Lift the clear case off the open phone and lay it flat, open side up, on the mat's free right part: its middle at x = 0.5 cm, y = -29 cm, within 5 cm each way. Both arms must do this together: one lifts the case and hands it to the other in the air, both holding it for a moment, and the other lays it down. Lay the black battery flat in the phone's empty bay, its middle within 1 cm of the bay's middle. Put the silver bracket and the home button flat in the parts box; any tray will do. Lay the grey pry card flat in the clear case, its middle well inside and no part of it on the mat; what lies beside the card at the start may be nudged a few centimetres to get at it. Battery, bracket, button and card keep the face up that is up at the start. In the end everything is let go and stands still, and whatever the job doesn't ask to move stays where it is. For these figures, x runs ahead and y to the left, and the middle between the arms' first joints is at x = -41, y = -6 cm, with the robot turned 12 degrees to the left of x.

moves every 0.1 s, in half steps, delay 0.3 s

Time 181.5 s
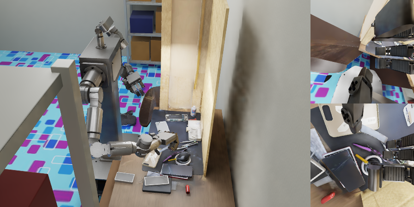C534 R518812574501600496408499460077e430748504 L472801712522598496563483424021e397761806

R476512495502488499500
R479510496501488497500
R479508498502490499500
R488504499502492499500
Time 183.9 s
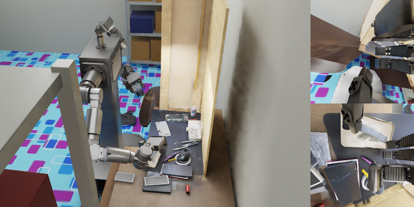C534 R503819571505600500423504436077e426752506 L472801712522598496563483424021e397761806

R496502500500498500500
R496502500
R495502498500498500500
hold
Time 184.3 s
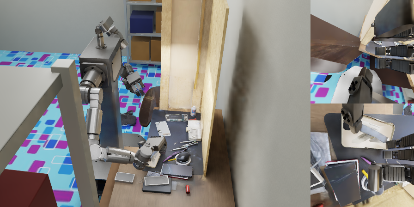C534 R502819571505600500424504435077e426752506 L472801712522598496563483424021e397761806

hold
hold
hold
hold
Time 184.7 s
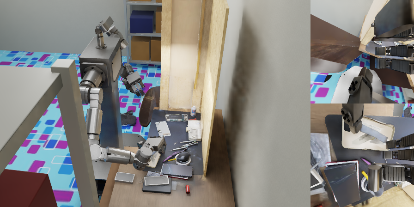C534 R502819571506600500425504434077e426752506 L472801712522598496563483424021e397761806

R500502500
R501504497
R500504496
R500502496
R501502497
hold
R500504500
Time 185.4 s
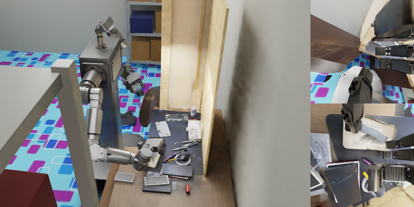C534 R501820570505600500425504434077e426752506 L472801712522598496563483424021e397761806

R500504500
R500504500
R500504500
R500506500
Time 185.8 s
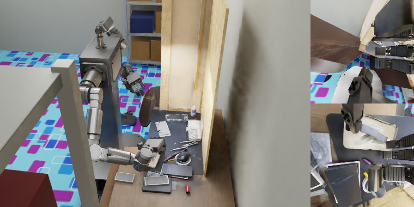C534 R501821570505600500425504434077e427753506 L472801712522598496563483424021e397761806

R500506500
hold
R500502500
R500504500
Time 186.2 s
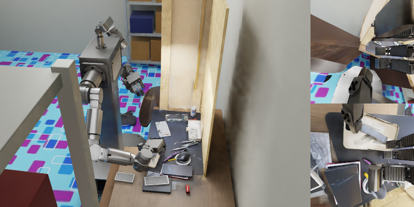C534 R501822570505600500425504434077e427753507 L472801712522598496563483424021e397761806

R500504500
R500506500
R502506499
R500504500
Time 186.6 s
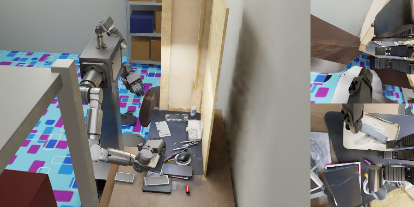C534 R501822570505600500425504434077e427753507 L472801712522598496563483424021e397761806

R500504500
R500506500
R500500500
R500500500
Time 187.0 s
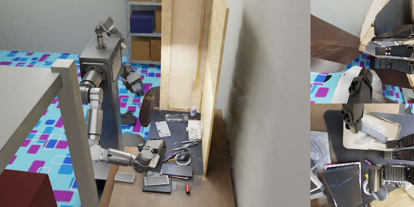C534 R502823570506600500425504434077e427754508 L472801712522598496563483424021e397761806

R499500498
R500500500
hold
hold
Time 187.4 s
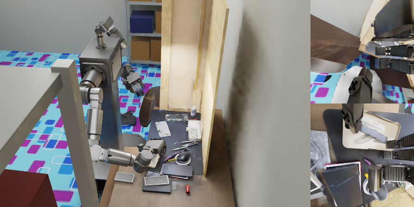C534 R502823570506600500425505434077e427754508 L472801712522598496563483424021e397761806

R499500498500500500511
R498500501500500500511
R501498502500500500514
R500498500500500500513
R499496498500500500513
R499492498501500502510
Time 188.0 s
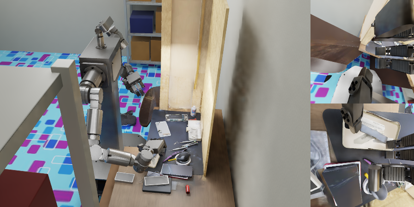C534 R502823570506600500425505434083e427754508 L472801712522598496563483424021e397761806

R500480500500500500506
R501468502
R504450509500500500492
R506436517500500500492
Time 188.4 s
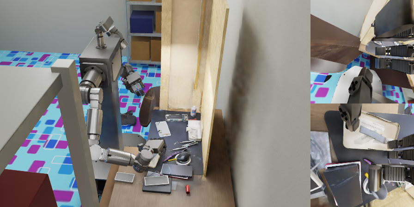C534 R502821570506600500425504434096e427753507 L472801712522598496563483424021e397761806

R505460511
R501490502
hold
hold
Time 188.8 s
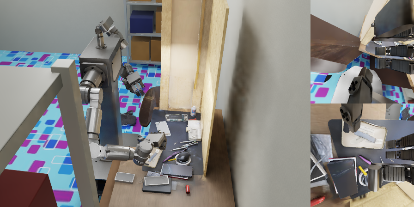C534 R502811572506600500425505434087e426748503 L472801712522598496563483424021e397761806

hold
R508500507502508504500
R515498513502518505500
R517498514504524505500
R520498515505526506500
R517498514502522505500
